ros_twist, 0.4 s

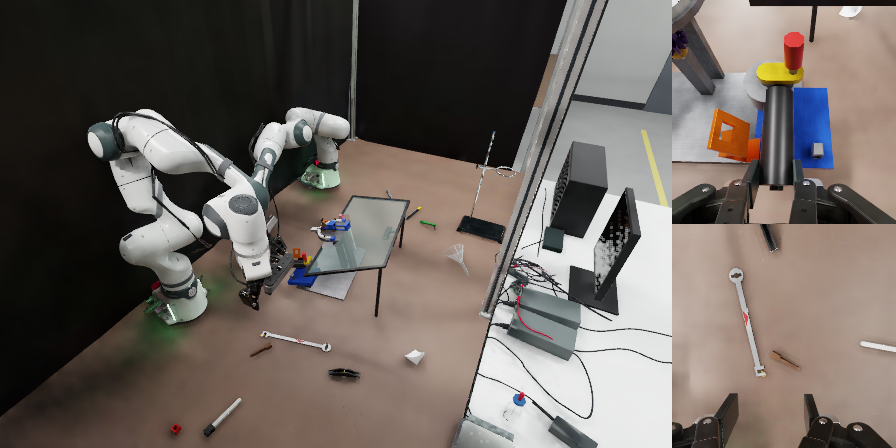R 394 -538 282, -4 5 -100, 4 -100 -5, 58. L 236 -210 103, 74 13 -66, 18 -98 0, 31. Camera 954 -1103 1122, -39 70 -60, 88 48 0

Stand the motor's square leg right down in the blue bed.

right_twist: {linear: {x: 0.000, y: 0.000, z: 0.000}, angular: {x: 0.00, y: 0.00, z: 0.00}}
right_gripper: {position: 0.057}
left_twist: {linear: {x: 0.000, y: 0.000, z: -0.007}, angular: {x: 0.00, y: 0.00, z: 0.00}}
left_gripper: {position: 0.000}
